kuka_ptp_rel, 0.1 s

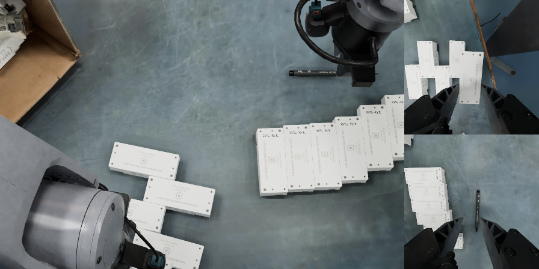R joints 11 -63 -55 -73 54 17 44, 462 -196 80, -1 8 -100, 100 1 -1, 31. L joints -19 -68 62 -133 -75 34 9, 188 102 74, -1 -8 -100, -98 21 0, 37. Camera 109 -6 857, 30 0 -95, 0 -100 0

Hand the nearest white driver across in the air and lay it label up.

R: PTP_REL {A1 1.62, A2 3.42, A3 0.24, A4 -3.28, A5 0.34, A6 -2.06, A7 0.00}
R: GRIP(37.6)
L: PTP_REL {A1 -1.48, A2 2.82, A3 0.95, A4 -0.98, A5 2.33, A6 -3.58, A7 -1.09}
L: GRIP(24.9)
